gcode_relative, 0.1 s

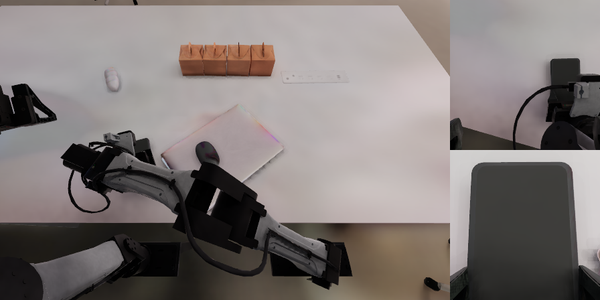R 272 280 40, 51 17 -84, 31 -95 0, 76. L 251 388 300, 39 11 -91, 30 -95 1, 98. Camera 59 2 583, 43 0 -90, 0 -100 0

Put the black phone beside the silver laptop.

T1 G91 G1 X-0.5 Y-0.7 Z-7.6 A-0.2 B0.1 C0.1 S70.4
